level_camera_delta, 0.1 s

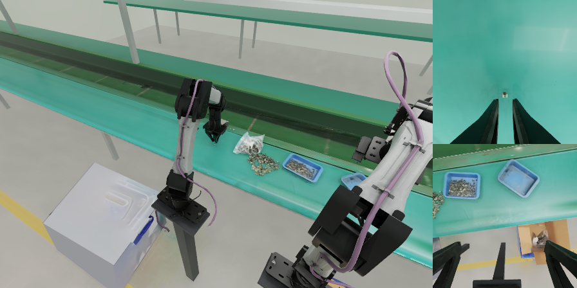R 441 429 392, 26 88 40, 81 2 -58, 90. L -5 708 824, 0 100 0, 86 0 -52, 15. Camera 736, 0 67 75, 100 0 0

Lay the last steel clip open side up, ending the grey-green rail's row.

R500500500 L499515499498498501499
